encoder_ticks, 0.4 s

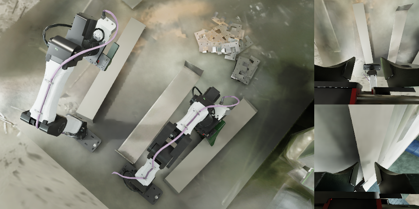R joints -1 119 79 -54 39 7, 323 -279 46, -6 -63 -77, -10 -77 64, 52. L joints 12 84 110 -86 5 10, 274 220 325, 50 2 -87, 1 -100 -2, 87. Camera 98 -190 1333, 16 13 -98, 63 -78 0
2039,3401,2947,1433,2494,2131,52,2183,3007,3299,1069,2102,2165,87

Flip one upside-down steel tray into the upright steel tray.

2034,3405,2938,1445,2500,2121,52,2183,3007,3299,1069,2102,2165,87
